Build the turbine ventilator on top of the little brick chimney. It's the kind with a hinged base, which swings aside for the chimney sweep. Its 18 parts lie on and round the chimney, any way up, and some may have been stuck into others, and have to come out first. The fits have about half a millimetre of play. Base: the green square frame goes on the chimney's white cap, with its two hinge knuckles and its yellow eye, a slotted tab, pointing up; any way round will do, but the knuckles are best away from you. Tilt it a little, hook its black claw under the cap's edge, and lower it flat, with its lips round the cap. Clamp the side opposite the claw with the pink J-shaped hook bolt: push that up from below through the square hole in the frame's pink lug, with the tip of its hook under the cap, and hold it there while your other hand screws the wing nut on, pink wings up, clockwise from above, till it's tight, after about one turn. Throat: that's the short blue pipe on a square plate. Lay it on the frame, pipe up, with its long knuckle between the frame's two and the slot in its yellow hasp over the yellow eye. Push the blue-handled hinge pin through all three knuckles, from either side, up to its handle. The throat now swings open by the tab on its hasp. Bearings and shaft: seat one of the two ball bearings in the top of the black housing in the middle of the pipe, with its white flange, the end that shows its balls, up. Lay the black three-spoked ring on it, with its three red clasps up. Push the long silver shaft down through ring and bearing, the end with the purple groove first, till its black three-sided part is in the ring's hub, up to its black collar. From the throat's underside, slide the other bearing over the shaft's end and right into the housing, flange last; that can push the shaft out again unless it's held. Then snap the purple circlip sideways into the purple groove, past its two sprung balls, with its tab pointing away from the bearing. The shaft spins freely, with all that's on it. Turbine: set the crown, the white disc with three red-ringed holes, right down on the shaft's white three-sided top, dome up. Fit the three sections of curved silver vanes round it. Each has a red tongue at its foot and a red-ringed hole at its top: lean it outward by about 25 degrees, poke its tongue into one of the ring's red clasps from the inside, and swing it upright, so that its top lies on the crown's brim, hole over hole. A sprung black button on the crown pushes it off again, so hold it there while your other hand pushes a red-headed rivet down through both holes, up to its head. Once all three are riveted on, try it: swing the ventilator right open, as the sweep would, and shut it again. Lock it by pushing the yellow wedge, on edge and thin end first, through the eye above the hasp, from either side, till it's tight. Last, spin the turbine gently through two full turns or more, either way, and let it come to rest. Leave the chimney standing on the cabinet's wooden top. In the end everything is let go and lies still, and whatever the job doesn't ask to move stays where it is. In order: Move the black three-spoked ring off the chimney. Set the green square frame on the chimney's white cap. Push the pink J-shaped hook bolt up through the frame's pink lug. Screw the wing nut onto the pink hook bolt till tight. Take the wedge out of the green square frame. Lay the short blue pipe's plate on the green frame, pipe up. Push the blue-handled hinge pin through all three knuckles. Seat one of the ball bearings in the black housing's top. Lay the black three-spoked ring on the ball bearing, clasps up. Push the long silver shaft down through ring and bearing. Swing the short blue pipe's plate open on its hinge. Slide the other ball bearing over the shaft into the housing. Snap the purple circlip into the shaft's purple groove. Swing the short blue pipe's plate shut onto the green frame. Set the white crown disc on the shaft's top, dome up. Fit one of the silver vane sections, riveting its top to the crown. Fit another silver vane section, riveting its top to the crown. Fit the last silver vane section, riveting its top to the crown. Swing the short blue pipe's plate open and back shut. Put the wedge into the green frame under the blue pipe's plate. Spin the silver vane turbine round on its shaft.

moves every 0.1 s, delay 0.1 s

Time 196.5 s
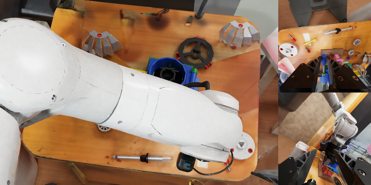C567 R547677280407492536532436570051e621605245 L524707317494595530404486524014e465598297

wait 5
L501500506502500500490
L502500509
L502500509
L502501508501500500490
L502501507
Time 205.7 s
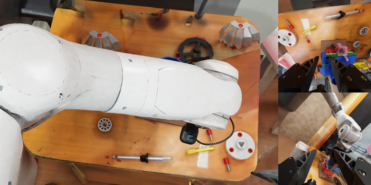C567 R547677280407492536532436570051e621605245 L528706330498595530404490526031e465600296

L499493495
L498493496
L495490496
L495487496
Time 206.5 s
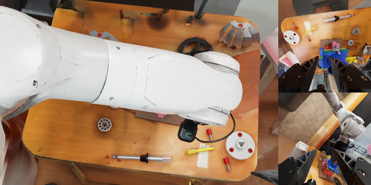C567 R547677280407492536532436570051e621605245 L527697328498595530404490526031e460593298

L489493499498499499519
L488491500498499500511
L490491498
L489492498499500499500
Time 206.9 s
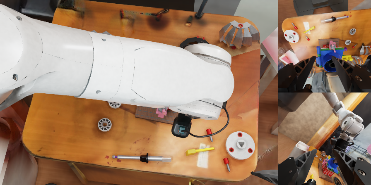C567 R547677280407492536532436570051e621605245 L523692329499596529404492525050e455590298

L489492499
L488496500e491490500
L487499500499499500500e491491499
L483501500
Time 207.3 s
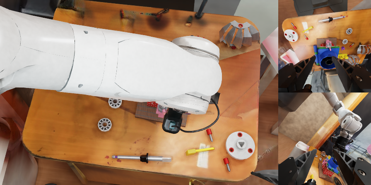C567 R547677280407492536532436570051e621605245 L518690330501596529403493525050e450586298

L484501500498499499500
L484500501
L484500501
L486501500
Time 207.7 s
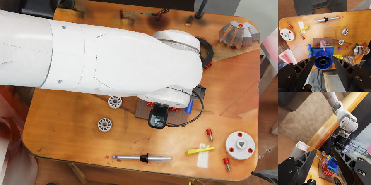C567 R547677280407492536532436570051e621605245 L512689332502596528403495524050e445585297

L486504500
L485506500498500500500
L485507500
L485507501499499500500
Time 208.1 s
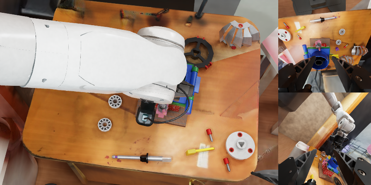C567 R547677280407492536532436570051e621605245 L507690333502596527403496524050e441584297

L485507500
L485507500
L485507499498500500500
L490505498
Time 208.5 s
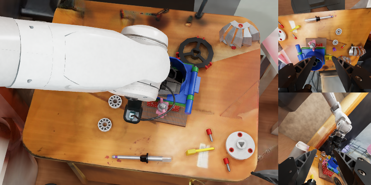C567 R547677280407492536532436570051e621605245 L502692335503596527403497523050e438585296

L491508499
L490510499499500499500
L486513499
L486513498e498500499
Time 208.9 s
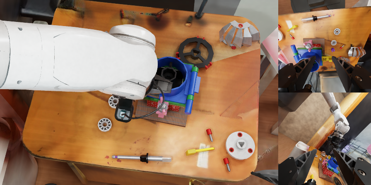C567 R547677280407492536532436570051e621605245 L498694336504596527403498523050e435585295

L488513499e499500500
L487511501499499500500
L487511500
L490509498
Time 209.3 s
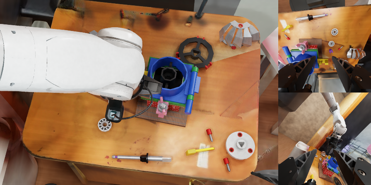C567 R547677280407492536532436570051e621605245 L494698337505596527403499523050e434586295

L493510497
L493513498498499500500
L490516498
L490516499
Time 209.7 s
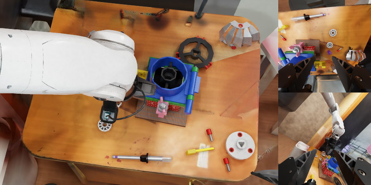C567 R547677280407492536532436570051e621605245 L492702338505596526403499522050e433588295

L490516498
L491515498
L491514498499499499500
L493511498
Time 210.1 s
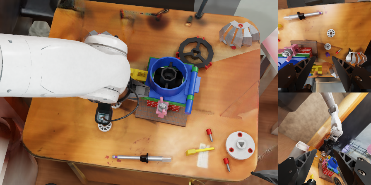C567 R547677280407492536532436570051e621605245 L489707339506596526402500522050e433591295

L494511497
L496512497
L496513496
L496511497
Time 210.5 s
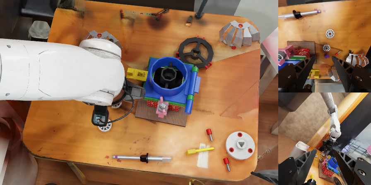C567 R547677280407492536532436570051e621605245 L487710339506596526402500522050e432593295

L497510497
L497509497
L497509496
L497508496
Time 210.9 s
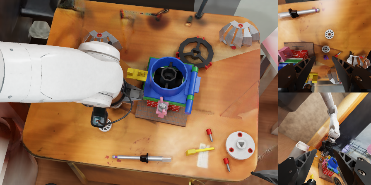C567 R547677280407492536532436570051e621605245 L487713339506596526402500522050e433595295

L497508496498499500500
L498508497
L498507497
L499507496
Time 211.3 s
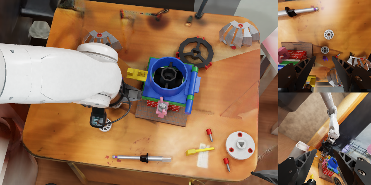C567 R547677280407492536532436570051e621605245 L486715340506597525402501521050e433596295

L498507496
L497507495
L497507496
L498507496
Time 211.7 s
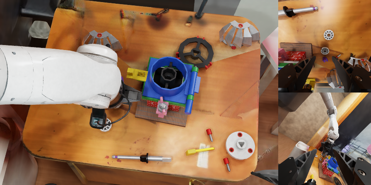C567 R547677280407492536532436570051e621605245 L486716340506597525402501521050e433597295

L498507496
L498506496
L497506496
L498506497
